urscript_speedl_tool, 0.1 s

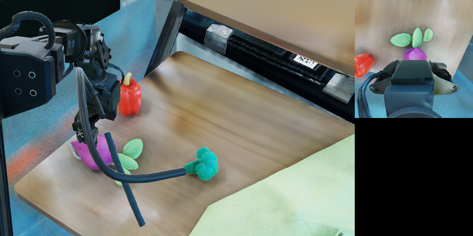R -118 564 588, 2 100 1, -38 1 -92, 53. Camera 646, 0 68 73, 100 0 0

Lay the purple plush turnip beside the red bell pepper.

speedl(in_tool([-0.015, -0.005, 0.011, -0.01, -0.02, 0.08]), a=5)
rq_move(0)
